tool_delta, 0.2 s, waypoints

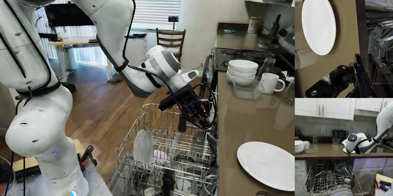R 228 426 573, 60 71 -35, -64 70 33, 17. Camera 493, 1 48 88, 100 -1 0

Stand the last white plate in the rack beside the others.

R515479520513502504501
